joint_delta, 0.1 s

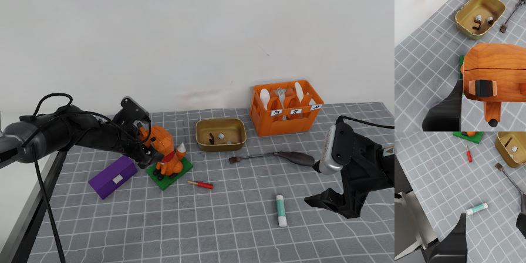R joints 13 63 -44 27 57 -63, 212 -174 220, 23 44 -87, 88 -47 0, 69. L joints -2 92 -53 -46 36 75, 359 178 161, 38 -44 -81, -75 -66 1, 82. Camera 11 42 616, 66 2 -75, -1 -100 -3

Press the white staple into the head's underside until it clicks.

R500500500500500500501 L497514517475475530459
